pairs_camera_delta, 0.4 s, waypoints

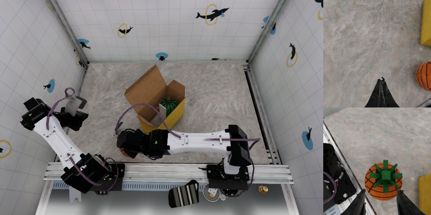R -147 143 766, -55 3 83, 56 -72 40, 35. L -338 38 791, 36 -10 93, 87 39 -30, 0. Camera 946, -3 -50 -87

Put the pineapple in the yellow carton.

R: position x=+8 y=+2 z=+5 rotation rx=-1.0 ry=+2.2 rz=-0.1 grip=-1 | L: position x=+3 y=-11 z=-4 rotation rx=+4.6 ry=+1.7 rz=+0.5
